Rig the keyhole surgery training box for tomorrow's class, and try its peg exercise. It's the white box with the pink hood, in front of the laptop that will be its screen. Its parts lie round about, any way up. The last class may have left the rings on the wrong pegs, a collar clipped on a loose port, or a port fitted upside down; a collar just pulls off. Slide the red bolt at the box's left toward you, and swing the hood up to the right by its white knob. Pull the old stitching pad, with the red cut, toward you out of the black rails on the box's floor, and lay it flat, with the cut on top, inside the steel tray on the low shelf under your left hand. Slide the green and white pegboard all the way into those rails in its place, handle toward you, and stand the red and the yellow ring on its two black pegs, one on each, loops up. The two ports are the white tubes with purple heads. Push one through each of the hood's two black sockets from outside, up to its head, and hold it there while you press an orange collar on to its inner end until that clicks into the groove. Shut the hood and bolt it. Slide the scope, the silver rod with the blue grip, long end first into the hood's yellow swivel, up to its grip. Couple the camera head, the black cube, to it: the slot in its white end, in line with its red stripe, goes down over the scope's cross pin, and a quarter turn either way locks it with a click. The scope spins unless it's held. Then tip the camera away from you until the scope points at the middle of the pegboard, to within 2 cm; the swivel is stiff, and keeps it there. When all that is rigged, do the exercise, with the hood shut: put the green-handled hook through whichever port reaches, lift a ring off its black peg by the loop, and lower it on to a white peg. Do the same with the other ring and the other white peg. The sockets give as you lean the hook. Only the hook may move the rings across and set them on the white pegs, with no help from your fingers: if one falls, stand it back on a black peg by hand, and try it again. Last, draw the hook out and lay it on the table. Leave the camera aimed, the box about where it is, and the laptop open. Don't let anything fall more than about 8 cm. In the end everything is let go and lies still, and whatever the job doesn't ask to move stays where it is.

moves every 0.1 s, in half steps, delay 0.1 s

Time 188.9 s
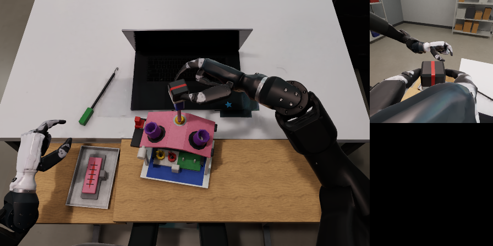C562 R500631342409526467466500594035e581645287 L429671335570534562477428566039e381677237

hold
L478498504499494486500
L457500510495488470500
L467502509496490480500
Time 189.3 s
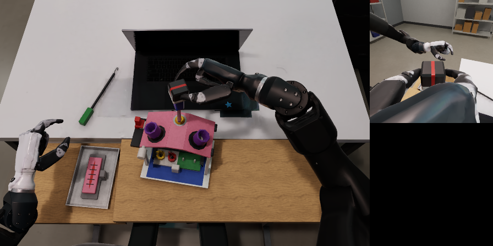C562 R500631342409525467466499594035e581645287 L426670336571530564470431566039e381678237

L473504507498492482500
L471500507500492478500
Re510484501 L467502507498490478500
Re512482501 L480502504499494488500
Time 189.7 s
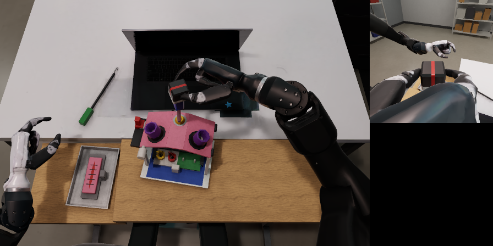C562 R500631342409525467466499594035e581644287 L420670337571520568456437565039e383680236

L484502504501496490500
L482502504501496488500
L482502504499494488500
L484502502499496490500
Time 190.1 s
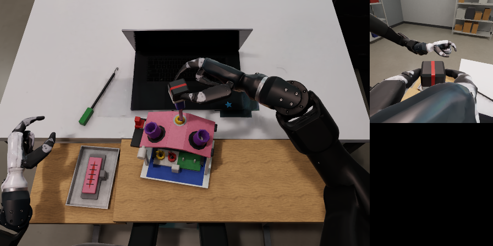C562 R500631342409525467466499594035e582642287 L416670338570514570448442563039e384682235

L486500501499496490500
Re510482499 L484502502499496490500
Re512480499 L488502503499496490500
L492502503
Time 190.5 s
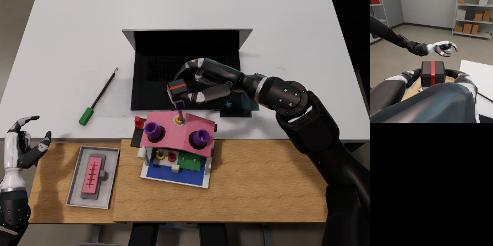C562 R500632342409525467466500594035e583641287 L413670339569509572443446562039e385683234

hold
hold
hold
hold
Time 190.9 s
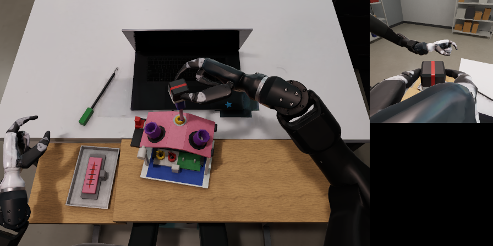C562 R500631342409525467466499594035e584640287 L413671339569509572442447562039e385683234

hold
hold
hold
hold
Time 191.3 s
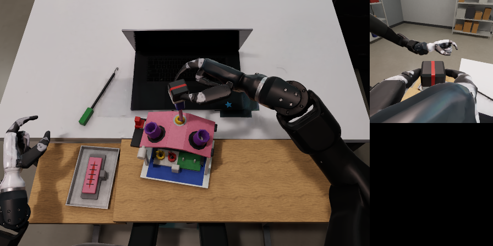C562 R500631342409525467466499594035e584640287 L413671339569509572442447562039e385683234

hold
hold
hold
hold
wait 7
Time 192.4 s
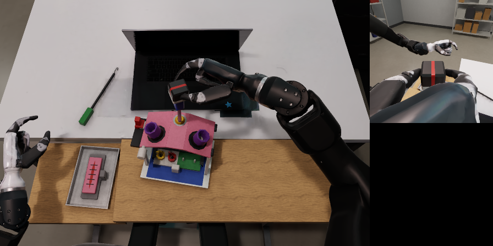C562 R500631342409525467466499594035e584640287 L413671339569509572442447562039e385683234

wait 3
R501508506
R501514512
R501518512
R499518508
R496518504
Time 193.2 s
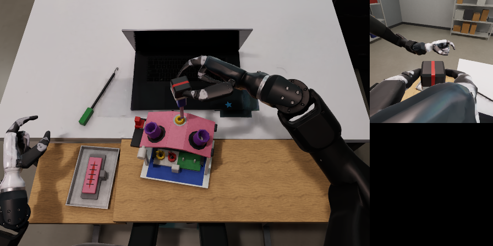C562 R501632344409525468466498594035e583640287 L413671339569509572442447562039e385683234

R498516504
R498514504
R499516506
R496516504
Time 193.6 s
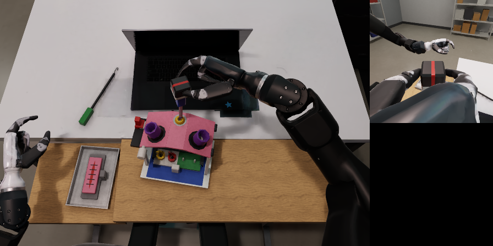C562 R501633346409525468466498594035e583641288 L413671339569509572442447562039e385683234

R496516504
R498516504
R498518504
R498520502
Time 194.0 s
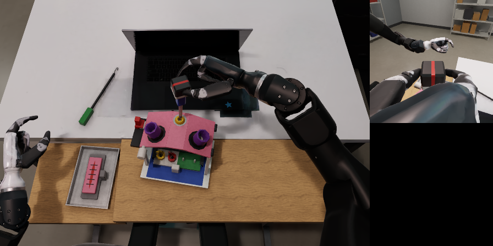C562 R501635347409525468466498594035e582641288 L413671339569509572442447562039e385683234

R496520502
R498522500
R498524498
R498522496
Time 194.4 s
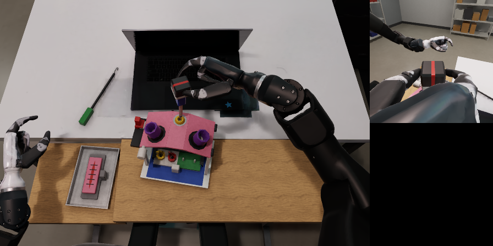C562 R501637348409524468466498594035e581642288 L413671339569509572442447562039e385683234

R498518498
R498518500
R498518500
R500516500
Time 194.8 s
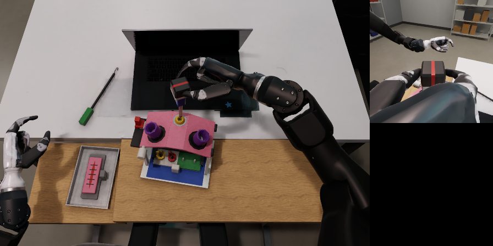C562 R501637347409524467466497594035e581643288 L413671339569509572442447562039e385683234

R500516500
R500516498
R500514498
R500514500
R500514500
R502512500
R502512500
R500512500
R502512502
R502512500
R502512500
R502512500
R500512500
R500500500
R502488500
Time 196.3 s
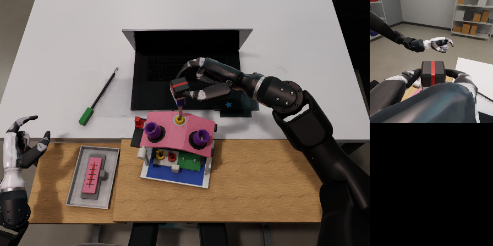C562 R501637347409524467466497594035e581643288 L413671339569509572442447562039e385683234

R502486500
R500482498
R500480496
R500478496
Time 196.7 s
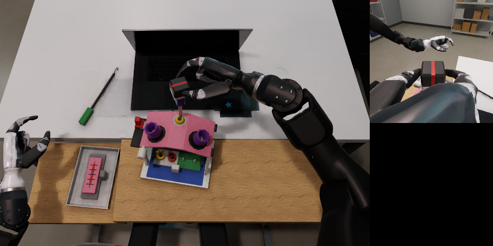C562 R501637348409525468466500594035e581642288 L413671339569509572442447562039e385683234

R499478492
R499480488
R499480486
R501478488
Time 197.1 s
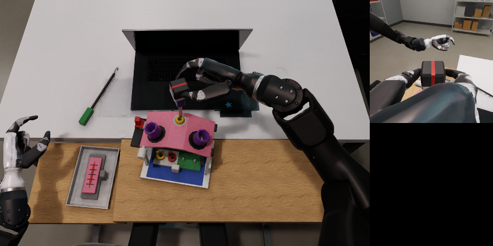C562 R501637346409526467466500594035e581641288 L413671339569509572442447562039e385683234

R501480494
R502480498
R502480498
R500480498
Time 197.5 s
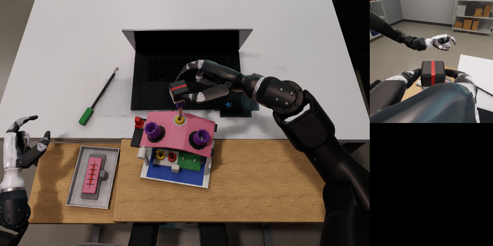C562 R501637345410527467466500594035e582642288 L413671339569509572442447562039e385683234

R500480498
R500482498
R500486500
R500490500
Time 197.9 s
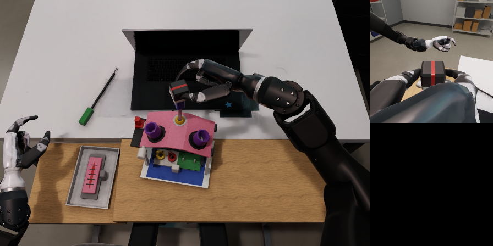C562 R501636345409526467466500594035e582641288 L413671339569509572442447562039e385683234

R500494500
R500496500
hold
hold
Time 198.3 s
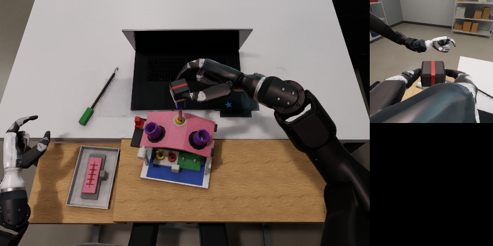C562 R501635345409525467466500594035e582641287 L413671339569509572442447562039e385683234

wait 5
R498502500
R498504502
R498504504
R496506502
R496506500
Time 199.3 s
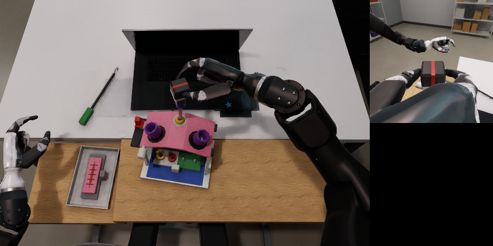C562 R501635346409525467466499594035e582641288 L413671339569509572442447562039e385683234

R496504500
R496504500
R498504500
R498504498
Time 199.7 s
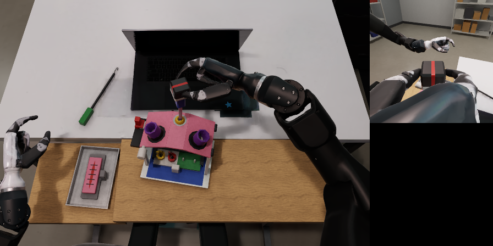C562 R501635346409525467466499594035e582641288 L413671339569509572442447562039e385683234

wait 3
R498504500
R498508500
R500512502
R500512502
R500514504
R500514502
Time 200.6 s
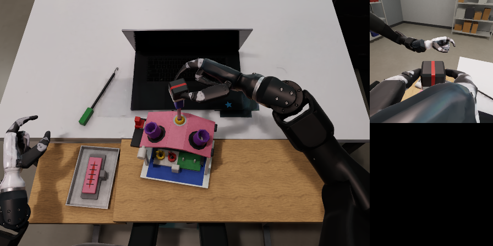C562 R500636346409525467465499594035e581642288 L413671339569509572442447562039e385683234

R502516502
R502514502
R502510502
R500506502
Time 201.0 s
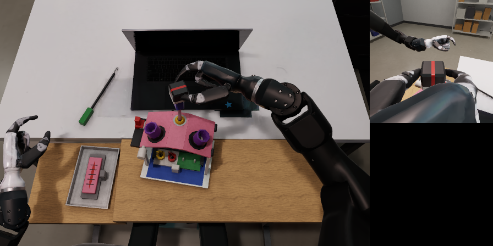C562 R500638346409525467465499594035e581643288 L413671339569509572442447562040e385683234

R500504502
R500504502
R502502502
R502502502
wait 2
R501512494508500499490
R499522486514500499490
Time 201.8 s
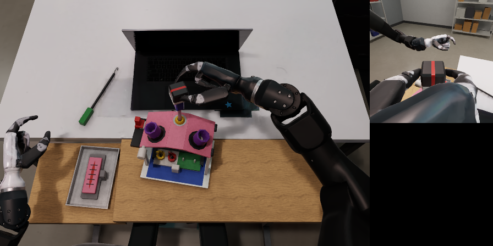C562 R500639346409526468466497594035e581644287 L413671339569509572442447562040e385683234

R498530480514500499490
R500534482514498499490
R503540490506498499490
R504542500
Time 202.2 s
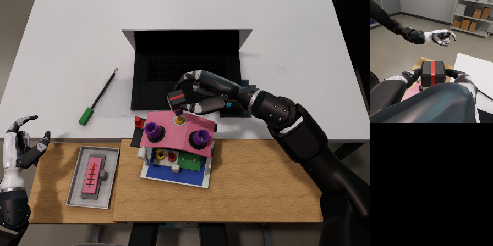C562 R499645343410530469465489593035e582649285 L413671339569509572442447562040e385683234

R502534502
R500528504
R498522502
R498520500
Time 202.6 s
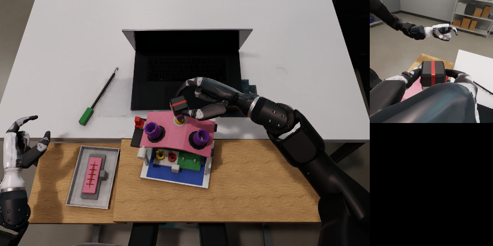C562 R500650344410530470465489593035e582651284 L413671339569509572442447562040e385683234

R498516500
R498514500
R498514502
R498516502
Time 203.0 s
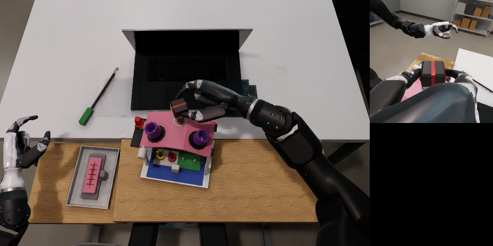C562 R500653344409530470465489593035e582653284 L413671339569509572442447562040e385683234

R498512500
R498506498
R500502500
hold
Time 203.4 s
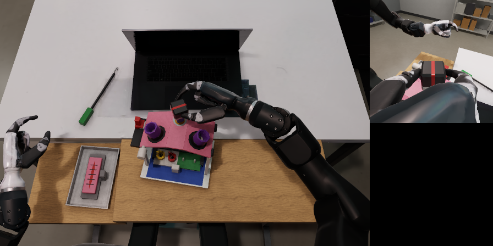C562 R500655344409529470465489593035e581654283 L413671339569509572442447562040e385683234

hold
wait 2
R501502506492500501490
R501500512482500502490
R502502518476500502490
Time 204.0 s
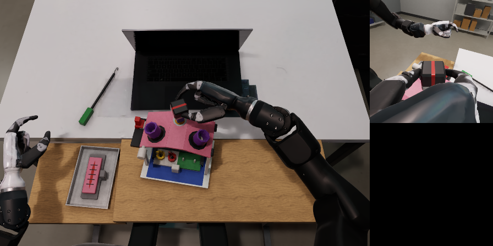C562 R500655345409528469465491593035e581653284 L413671339569509572442447562040e385683234

R502502520474500503490
R502502522474502501490
R500504522476502500490
R499502514486500499490
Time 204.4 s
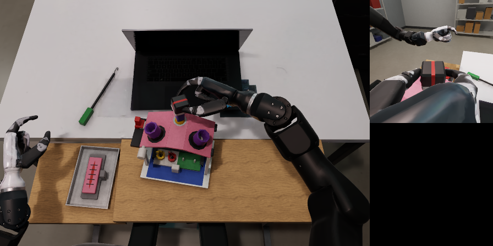C562 R501654348409520464465506593035e577651286 L413671339569509572442447562040e385683234

R501504512486500499490
R501504514480500502490
R501504512484502502490
R499506514484502500490
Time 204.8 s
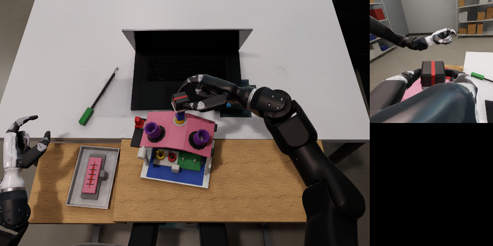C562 R501655350408514462465515592035e574649288 L413671339569509572442447562040e385683234

R501506514480500500490
R501506512484500500490
R499504506492500499490
hold
